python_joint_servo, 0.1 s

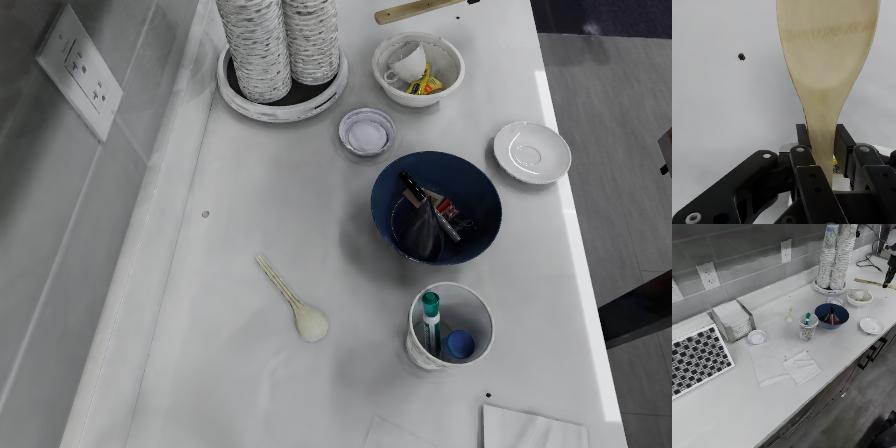R joints -11 28 -25 -96 12 122 -64, 563 -366 119, -1 -2 -100, -42 91 -2, 23. Camera 748 307 573, 3 -45 -89, -100 -5 0
arm.servo_j([-0.199, 0.492, -0.435, -1.674, 0.216, 2.134, -1.110])
arm.gripper.move(0.023)

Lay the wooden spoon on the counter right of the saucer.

arm.servo_j([-0.290, 0.618, -0.424, -1.610, 0.296, 2.182, -1.103])
arm.gripper.move(0.000)
